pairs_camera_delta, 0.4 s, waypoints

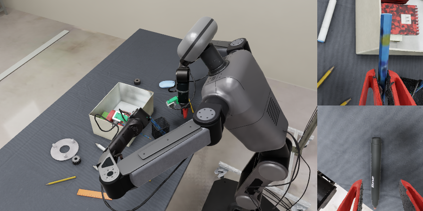R 136 44 1462, 4 85 53, -19 -51 84, 36. L -130 98 1232, -29 20 94, 43 -85 31, 6. Camera 1127, 0 -72 -69

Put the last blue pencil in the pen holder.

R: position x=+0 y=+0 z=+0 rotation rx=+0.0 ry=+0.1 rz=+0.0 grip=+1 | L: position x=+77 y=-87 z=+46 rotation rx=+18.1 ry=-10.3 rz=+28.0 grip=-6
